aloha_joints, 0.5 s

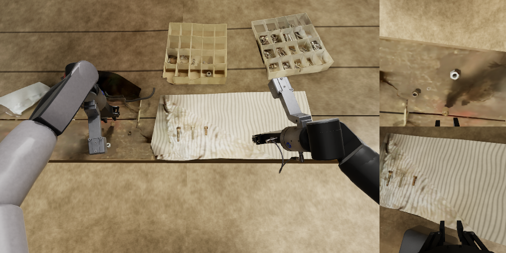R joints 70 58 -72 -99 127 52 -43, 505 -185 111, 40 28 -87, 24 -95 -20, 20. L joints -89 24 112 -36 32 -59 -39, 609 272 32, 18 2 -98, -15 99 0, 22. Camera 156 -7 858, 46 2 -89, 1 -100 -2
[-1.545, 0.411, 1.960, -0.631, 0.562, -1.038, -0.688, 0.31, 1.224, 1.020, -1.251, -1.735, 2.217, 0.907, -0.756, 0.28]

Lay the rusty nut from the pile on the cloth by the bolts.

[-1.531, 0.407, 1.962, -0.625, 0.580, -1.032, -0.669, 0.40, 1.224, 1.020, -1.251, -1.735, 2.217, 0.907, -0.756, 0.28]
